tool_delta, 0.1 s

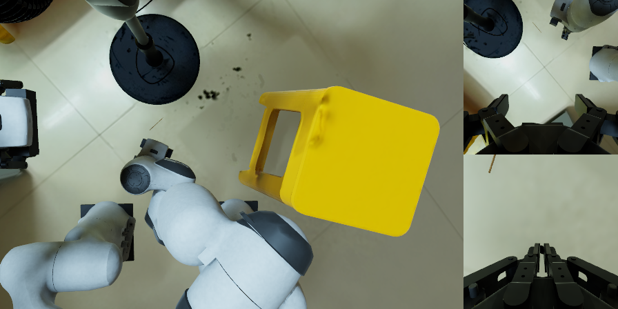R -143 1010 -116, 0 100 -1, 93 0 -38, 6. L -306 582 6, 0 100 -2, 1 -2 -100, 85. Camera 1033, 12 99 -8, 99 -12 0

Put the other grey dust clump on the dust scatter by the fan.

R505503483500501499494 L500500500
